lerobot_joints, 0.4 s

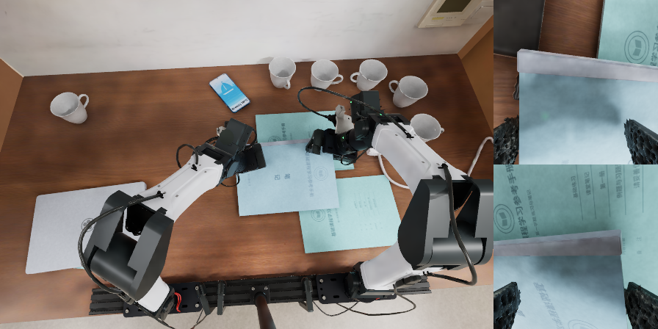R joints -3 103 69 -44 -20 9, 369 -209 74, 21 34 -92, -14 -92 -37, 84. L joints -32 108 67 -24 5 -41, 356 11 56, 32 -32 -89, 9 -93 36, 84. Camera 66 25 789, 36 -2 -93, -6 -100 -1
{"right_j1.pos": -3.5, "right_j2.pos": 103.4, "right_j3.pos": 68.7, "right_j4.pos": -43.7, "right_j5.pos": -20.4, "right_j6.pos": 9.4, "right_grip.pos": 93, "left_j1.pos": -32.0, "left_j2.pos": 107.5, "left_j3.pos": 66.5, "left_j4.pos": -23.6, "left_j5.pos": 5.4, "left_j6.pos": -41.3, "left_grip.pos": 93}

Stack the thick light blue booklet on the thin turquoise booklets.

{"right_j1.pos": -4.9, "right_j2.pos": 108.4, "right_j3.pos": 76.8, "right_j4.pos": -46.7, "right_j5.pos": -31.5, "right_j6.pos": 5.0, "right_grip.pos": 93, "left_j1.pos": -34.2, "left_j2.pos": 112.3, "left_j3.pos": 76.4, "left_j4.pos": -24.1, "left_j5.pos": 9.8, "left_j6.pos": -42.6, "left_grip.pos": 93}
